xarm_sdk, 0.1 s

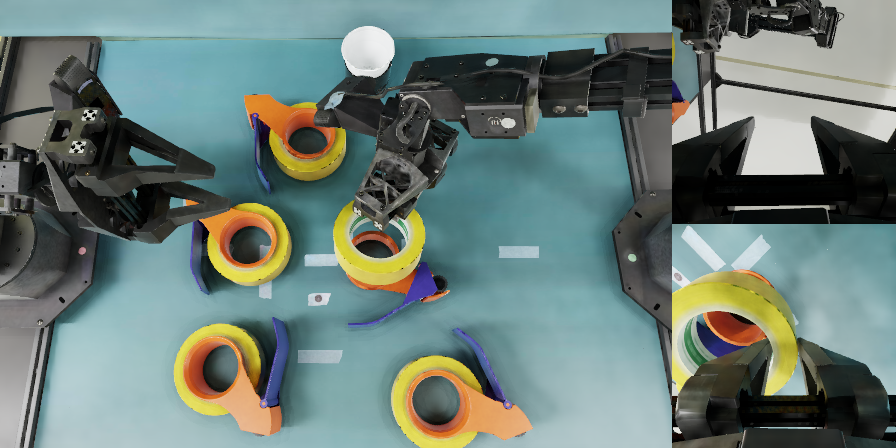R 56 -67 92, -24 1 -97, 75 -63 -20, 20. L 6 127 304, -1 -100 -1, 19 -1 98, 50. Camera -135 -4 679, 28 4 -96, 1 -100 -4
right.set_servo_cartesian([55.8, -67.0, 92.4, -168.4, 8.2, 51.8])
right.set_gripper_position(273)
left.set_servo_cartesian([5.7, 126.6, 304.1, 90.4, 10.7, -0.5])
left.set_gripper_position(675)

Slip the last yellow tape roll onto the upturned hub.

right.set_servo_cartesian([55.5, -61.5, 98.2, -167.2, 6.4, 51.8])
right.set_gripper_position(0)
left.set_servo_cartesian([5.7, 126.7, 304.4, 90.3, 10.7, -0.5])
left.set_gripper_position(679)
